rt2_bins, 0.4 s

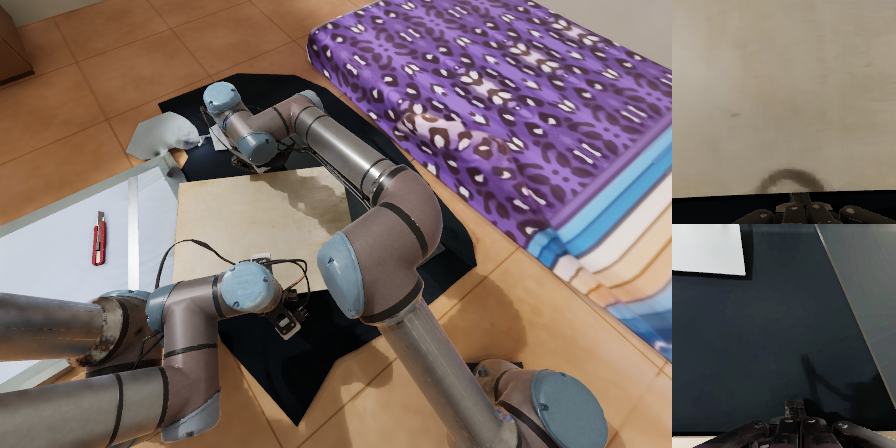R 632 246 26, 8 -2 -100, 16 -99 3, 1. L 217 159 23, 9 5 -99, 16 -99 -4, 0. Camera 84 9 758, 44 -2 -90, -1 -100 1

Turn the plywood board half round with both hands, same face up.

0 124 123 175 128 128 128 255 135 130 128 128 128 128 254
